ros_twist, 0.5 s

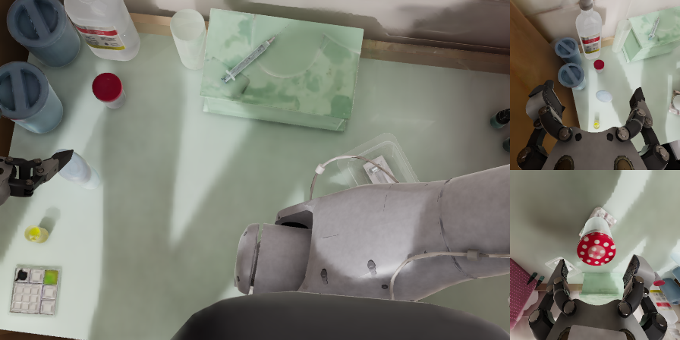R 222 0 148, -1 0 -100, 2 100 0, 105. L 359 354 234, 79 -20 -58, -26 -96 -3, 121. Camera 189 31 1040, 19 2 -98, 12 -99 0

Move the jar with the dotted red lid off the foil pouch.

right_twist: {linear: {x: 0.008, y: -0.001, z: -0.040}, angular: {x: -0.01, y: -0.01, z: 0.00}}
right_gripper: {position: 0.105}
left_twist: {linear: {x: 0.000, y: 0.000, z: 0.000}, angular: {x: 0.00, y: 0.00, z: 0.00}}
left_gripper: {position: 0.121}
